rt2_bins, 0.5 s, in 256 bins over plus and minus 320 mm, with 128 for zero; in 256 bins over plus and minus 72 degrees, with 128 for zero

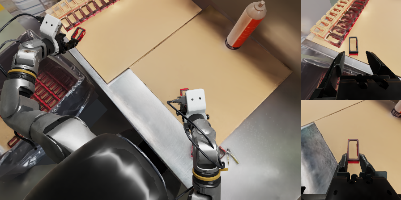R 289 48 52, 41 56 -72, 81 -59 0, 27. L 158 493 50, 71 26 -66, 35 -94 1, 50. Camera 90 7 693, 18 19 -96, 73 -68 0

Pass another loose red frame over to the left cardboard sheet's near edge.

0 128 128 128 128 128 128 211 128 128 128 128 128 128 98
